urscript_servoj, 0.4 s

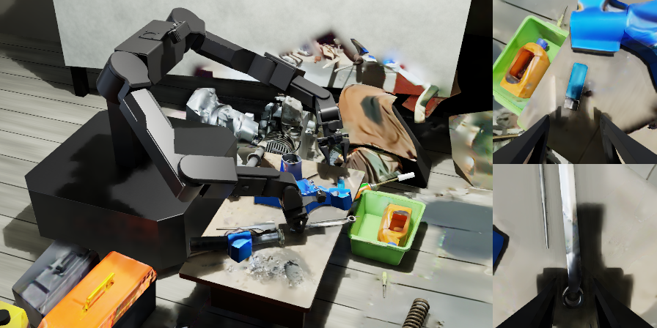R joints -56 26 79 -65 -67 -10 58, 546 -150 18, 22 12 -97, 50 -87 1, 37. L joints 56 -28 -60 55 43 -38 -44, 590 166 76, 34 -38 -86, -86 -48 -13, 52. Camera 879 -1521 1215, -29 77 -56, 94 35 0
servoj([-0.9753, 0.4608, 1.3795, -1.1405, -1.1665, -0.1683, 1.0176]) # right
rq_move(161) # right
servoj([0.9719, -0.4855, -1.0500, 0.9625, 0.7445, -0.6545, -0.7670]) # left
rq_move(121) # left

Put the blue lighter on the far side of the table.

servoj([-0.9948, 0.5272, 1.3586, -1.2861, -1.1744, -0.2328, 1.0781]) # right
rq_move(157) # right
servoj([0.9720, -0.4035, -1.0612, 0.8416, 0.6869, -0.6338, -0.7025]) # left
rq_move(116) # left
